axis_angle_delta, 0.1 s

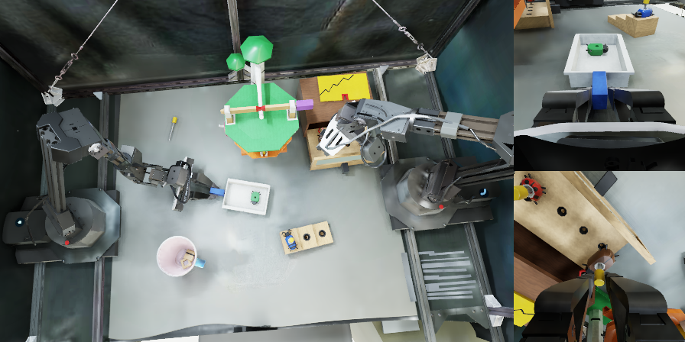R 163 -217 118, 15 16 -98, -73 69 0, 11. L 63 101 15, -27 -91 -32, -96 28 1, 16. Camera -184 -12 1019, 28 -1 -96, -9 -100 -1

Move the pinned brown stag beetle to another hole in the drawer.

right position: -0.2 0.1 -0.6; rotation: 0.24 -0.73 0.64 0.7; gripper: 0.0
left position: 0.0 0.0 0.0; rotation: 0.48 0.74 0.47 0.1; gripper: 0.0
